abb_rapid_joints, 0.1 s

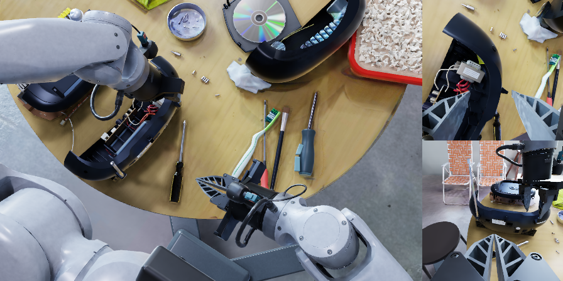R joints -54 -36 16 -130 38 23 24, 199 91 195, -6 88 -48, 100 6 0, 0. L joints 140 12 -108 -120 -154 23 38, 302 247 109, 13 -26 -96, 37 -88 29, 54. Camera 105 10 1080, 18 12 -98, 54 -84 0
T_ROB_R: MoveAbsJ [-53.8,-35.9,16.4,-129.7,37.9,23.3,23.6], vmax, fine, tool0;
T_ROB_R: g_MoveTo 0.0;
T_ROB_L: MoveAbsJ [139.7,12.1,-108.4,-120.2,-154.4,22.6,38.2], vmax, fine, tool0;
T_ROB_L: g_MoveTo 54.3;

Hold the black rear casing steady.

T_ROB_R: MoveAbsJ [-53.2,-41.8,13.2,-128.7,35.0,24.9,24.6], vmax, fine, tool0;
T_ROB_L: MoveAbsJ [141.4,10.3,-109.0,-118.3,-158.3,17.0,35.5], vmax, fine, tool0;
T_ROB_L: g_MoveTo 53.3;
